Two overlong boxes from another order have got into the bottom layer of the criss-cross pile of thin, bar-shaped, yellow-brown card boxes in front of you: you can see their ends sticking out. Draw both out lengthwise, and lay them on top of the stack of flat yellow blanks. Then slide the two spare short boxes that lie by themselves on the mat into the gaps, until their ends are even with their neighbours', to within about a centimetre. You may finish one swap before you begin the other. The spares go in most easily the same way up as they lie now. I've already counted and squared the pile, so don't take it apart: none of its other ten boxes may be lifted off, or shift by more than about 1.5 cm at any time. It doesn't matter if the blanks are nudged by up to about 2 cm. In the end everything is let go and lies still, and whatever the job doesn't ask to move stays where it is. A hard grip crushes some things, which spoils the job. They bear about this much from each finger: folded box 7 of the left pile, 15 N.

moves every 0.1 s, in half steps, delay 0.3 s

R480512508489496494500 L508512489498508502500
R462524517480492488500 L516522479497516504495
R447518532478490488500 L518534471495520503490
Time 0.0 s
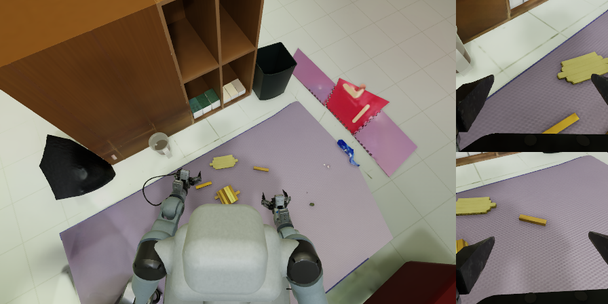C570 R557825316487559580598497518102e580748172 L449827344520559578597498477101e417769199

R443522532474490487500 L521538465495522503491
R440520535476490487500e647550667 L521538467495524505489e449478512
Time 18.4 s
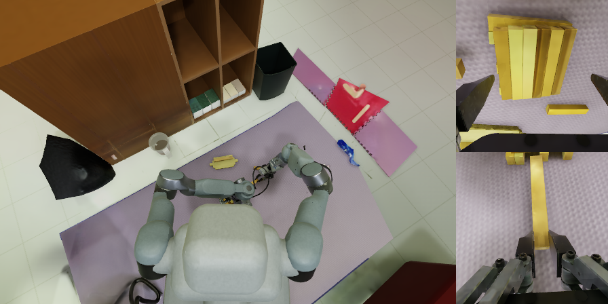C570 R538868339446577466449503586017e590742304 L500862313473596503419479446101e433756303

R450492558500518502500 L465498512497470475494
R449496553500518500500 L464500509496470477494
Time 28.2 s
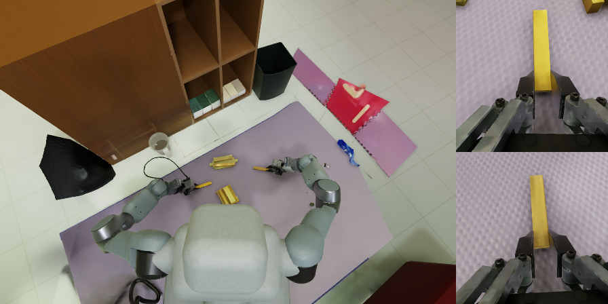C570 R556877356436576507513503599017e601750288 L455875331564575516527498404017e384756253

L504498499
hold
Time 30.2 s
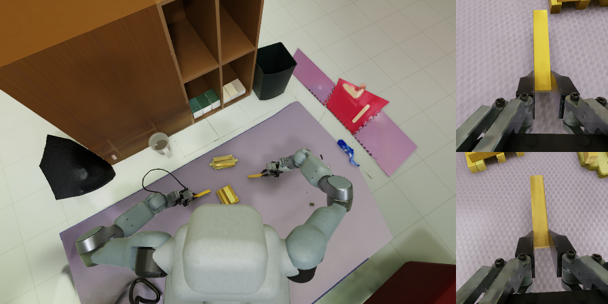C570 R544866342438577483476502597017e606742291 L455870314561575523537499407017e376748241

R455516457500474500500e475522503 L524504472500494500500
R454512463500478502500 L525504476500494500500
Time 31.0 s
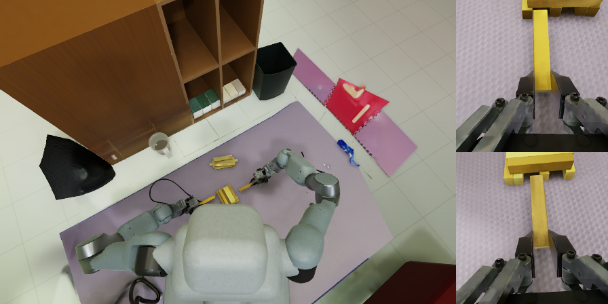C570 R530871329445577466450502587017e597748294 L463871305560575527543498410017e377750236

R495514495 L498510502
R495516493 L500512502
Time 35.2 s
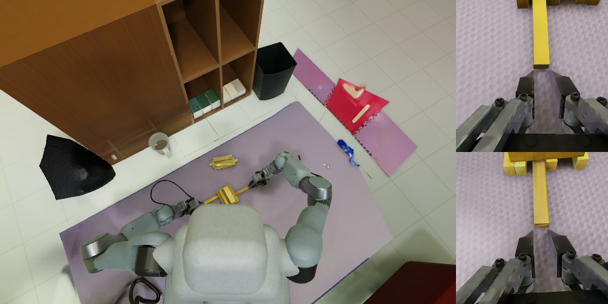C570 R530878328445577466449503586015e592754292 L462876305561575526542498409016e379752236

hold
hold
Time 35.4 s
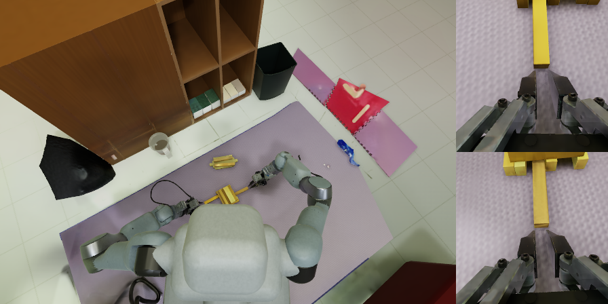C570 R529878328445577466449503586012e592754292 L462876305561575526542498409012e379752236

hold
hold
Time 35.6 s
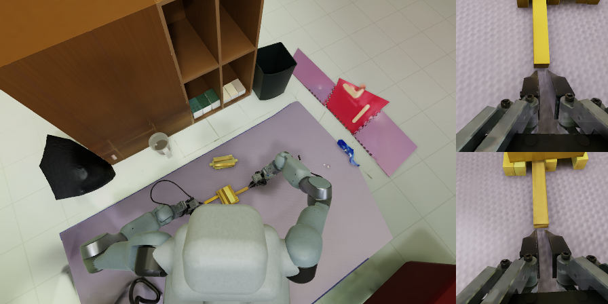C570 R529878328445577466449503586008e592754292 L462876305561575526542498409008e379752236

hold
R489500496 L511500504
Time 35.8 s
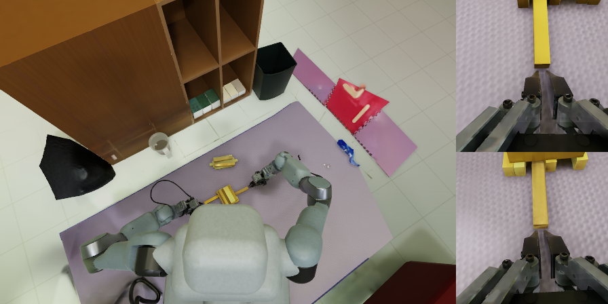C570 R529878328446577466449503586008e592754292 L462876305561575526542498409008e379752236

R478498490 L524500511500498500500
R461500478 L545498521
R453502468 L556498527
R446504461 L563496533
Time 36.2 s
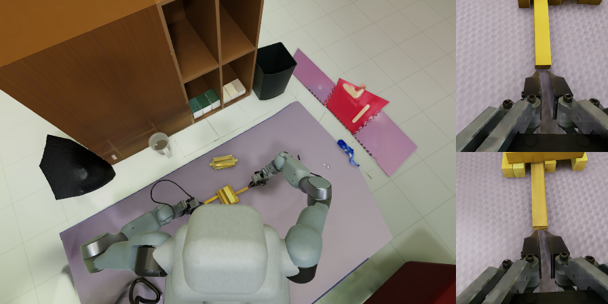C570 R527877328445577466450502586008e592754292 L464876306560575526542498409008e380753237

R444504461 L561498530
R450504464 L554500527
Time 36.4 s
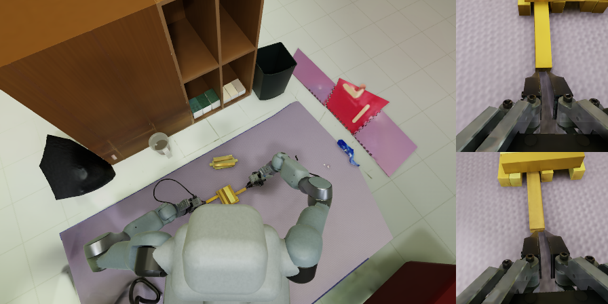C570 R522877325445577466450502587008e593754292 L469876309560575527543498410008e382756238

R454502465 L548502524
R463502470 L537502519
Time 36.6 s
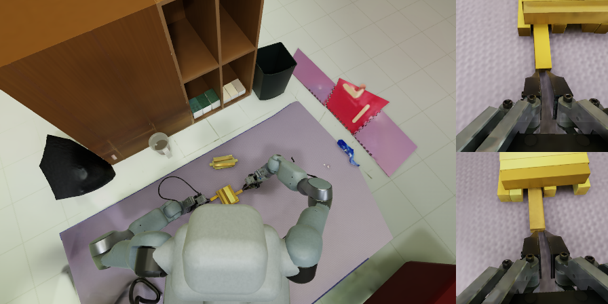C570 R517877322445577466450502587008e593755291 L475876312560575527543498410008e385759239

R470502476 L530502514
R501494494 L497492495
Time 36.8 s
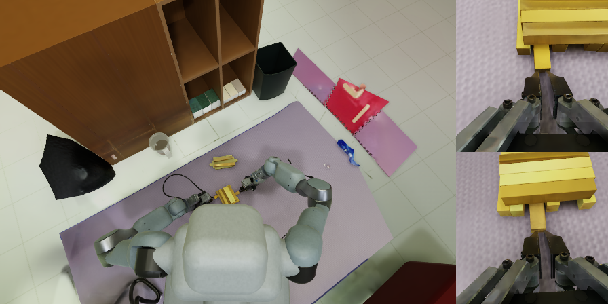C570 R512878320445577466450502587008e593755290 L480876315560575527543498410008e388762241

R529484510e516496491 L471484480
R546470523500500500518e530486492 L456470473500500502519
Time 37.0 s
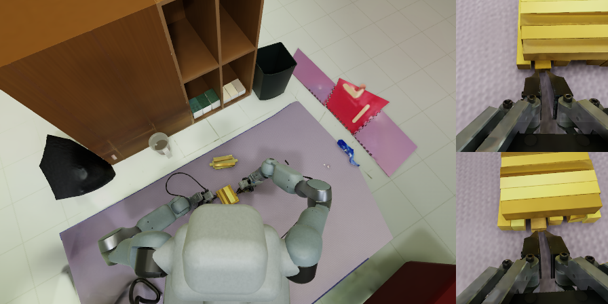C570 R509877318445577466450502586008e593756290 L483876317560575527543498410008e389763242

R544460527502500500518 L464458477500500500519
R537454521502500500532 L470450478502500498532
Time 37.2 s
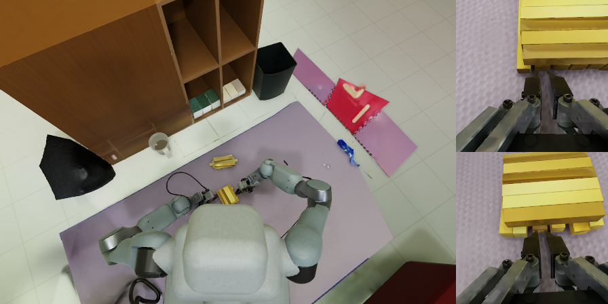C570 R511876318446576465449503586008e594755290 L480874315560575527543498410008e387761241

R535452521502500502523 L470452478502500498522
R520472512500500500514 L487472483500502500513
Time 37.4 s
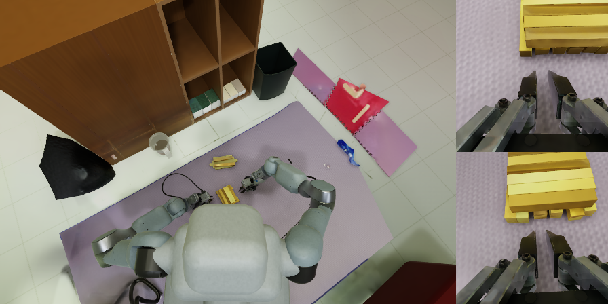C570 R516872320446577465449503586022e597753289 L476871313560576527543498410024e383757239

R507492505 L501488494
L506496499
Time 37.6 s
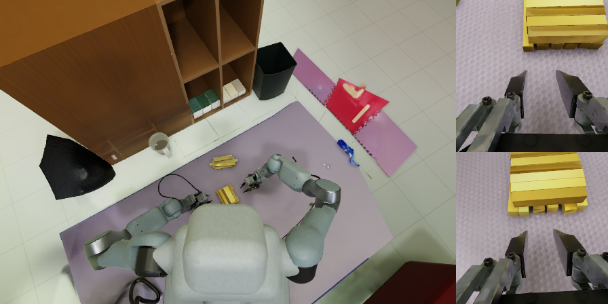C570 R520868322445576466449502586041e600751289 L472866311560575527543499410042e380753238

L504498499
hold
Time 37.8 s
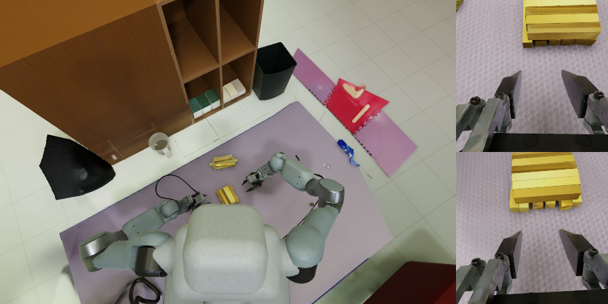C570 R521867323446577466449502586044e602750289 L471865310560576527543499410045e378751237

hold
hold
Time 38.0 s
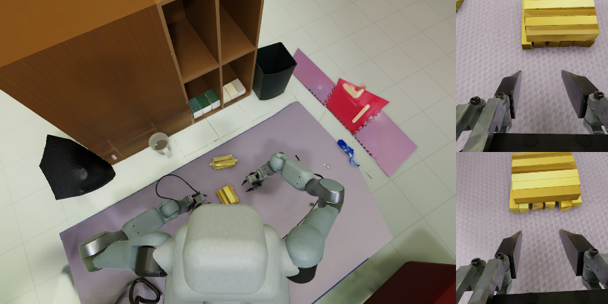C570 R521867323446577466449502586044e602750289 L471865310560576527543499410045e378751237

hold
hold
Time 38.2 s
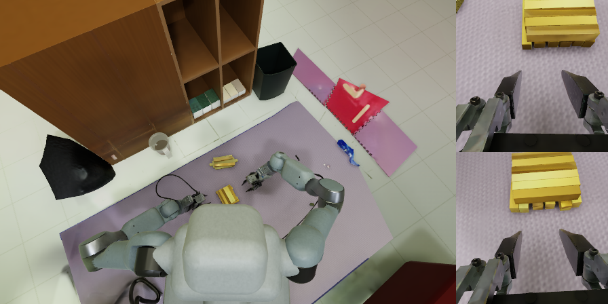C570 R521867323446577466449502586044e602750289 L471865310560576527542499409045e378751237

hold
hold
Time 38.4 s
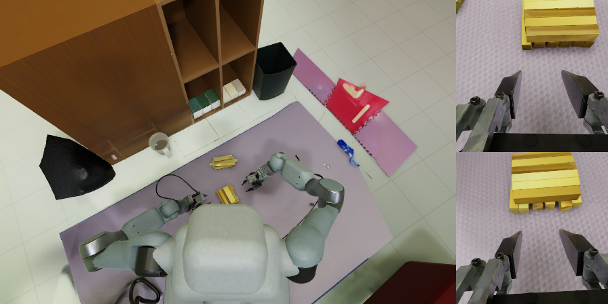C570 R521866323446577466449502586044e602750289 L472865310560575527542499409045e378751237

hold
hold
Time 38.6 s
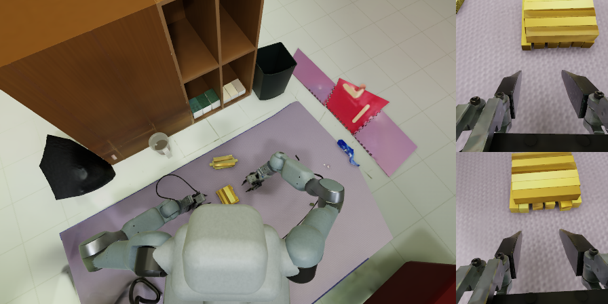C570 R521866323446577466449502586044e602750289 L472865310560575527542499409045e378751237

hold
hold
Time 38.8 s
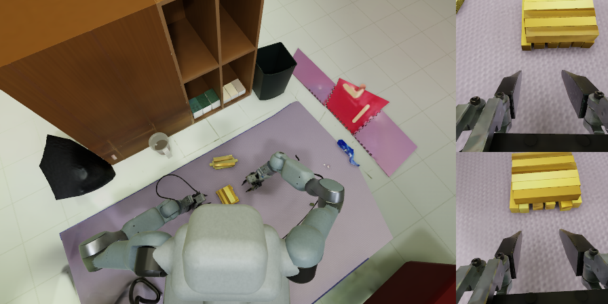C570 R521867323446577466449502586044e602750289 L472865310560575527542499409045e378751237

hold
hold
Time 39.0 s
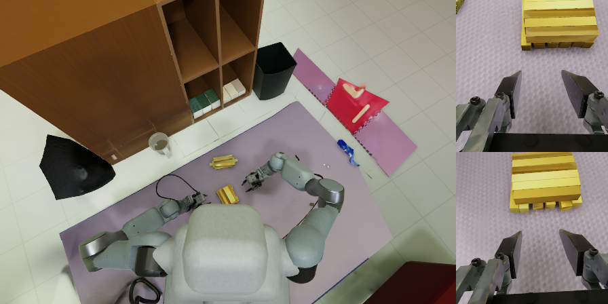C570 R521867323446577466449502586044e602750289 L472865310560575527542499409045e378751237

done
